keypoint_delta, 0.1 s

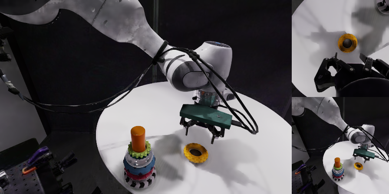R 193 429 444, 0 100 0, -88 0 48, 88. Camera 481, -1 49 87, 100 2 0

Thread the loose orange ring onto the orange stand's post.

R498522498501499500501499501
